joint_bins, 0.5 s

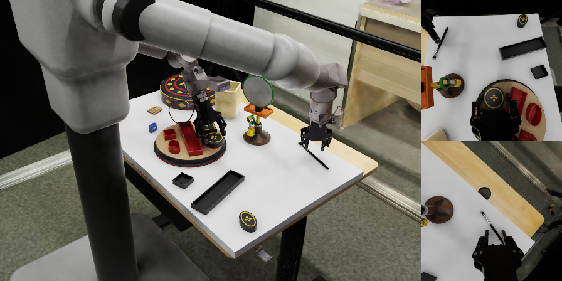R joints 68 34 -102 -49 60 35 24, 559 -258 39, 25 19 -95, 66 -75 2, 37. L joints -38 27 73 -89 -10 38 -40, 344 -45 49, 1 -53 -85, -100 -1 0, 67. Camera -359 -932 783, 51 66 -55, 79 -61 0

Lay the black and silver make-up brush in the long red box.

128 128 128 128 128 128 128 131 124 131 126 118 126 137 125 242
